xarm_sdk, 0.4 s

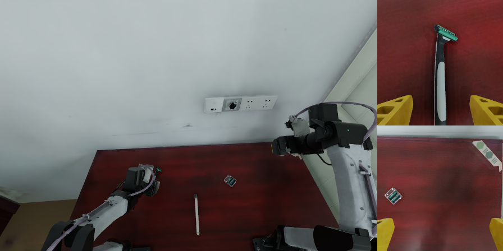R 274 -358 307, 46 -2 -89, -1 -100 1, 94. L 299 231 44, 61 -20 -77, -31 -95 0, 54. Camera -75 36 846, 68 -2 -73, -6 -100 -3
right.set_servo_cartesian([274.2, -358.2, 307.3, 179.1, -27.4, -0.1])
right.set_gripper_position(850)
left.set_servo_cartesian([299.4, 230.8, 44.4, 179.7, -40.1, -17.8])
left.set_gripper_position(493)

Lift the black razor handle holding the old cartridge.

left.set_servo_cartesian([327.2, 223.6, 27.1, 179.6, -40.0, -17.3])
left.set_gripper_position(490)
